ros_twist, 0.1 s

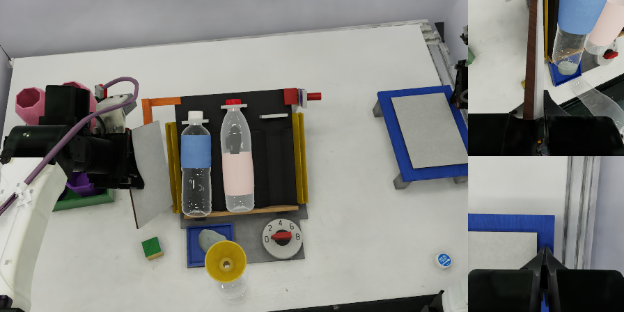R 480 -491 92, 63 -2 -78, 1 -100 3, 0. L 317 207 180, 28 -41 -87, -25 -90 35, 5. Camera 5 46 888, 43 -3 -90, -10 -99 -2

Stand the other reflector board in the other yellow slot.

right_twist: {linear: {x: -0.005, y: 0.003, z: -0.007}, angular: {x: 0.00, y: 0.03, z: 0.00}}
right_gripper: {position: 0.000}
left_twist: {linear: {x: -0.005, y: 0.001, z: -0.011}, angular: {x: -0.05, y: 0.03, z: -0.04}}
left_gripper: {position: 0.000}
